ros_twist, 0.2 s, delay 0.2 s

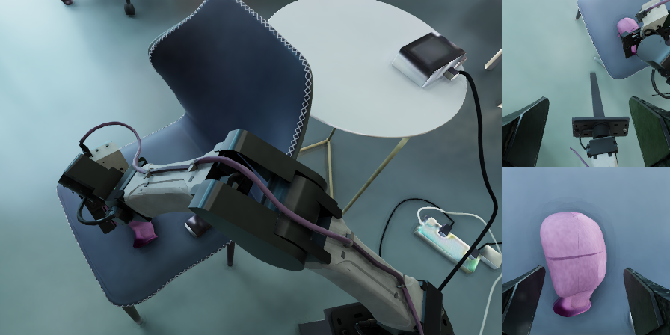R 324 160 515, 51 25 -82, 44 -90 0, 86. L 280 332 899, 45 -1 -89, 0 -100 1, 87. Camera 31 -6 1162, 47 -16 -87, -19 -98 8

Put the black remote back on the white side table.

right_twist: {linear: {x: -0.038, y: -0.060, z: 0.035}, angular: {x: -0.23, y: 0.08, z: 0.94}}
right_gripper: {position: 0.087}
left_twist: {linear: {x: 0.000, y: 0.000, z: 0.000}, angular: {x: 0.00, y: 0.00, z: 0.00}}
left_gripper: {position: 0.087}
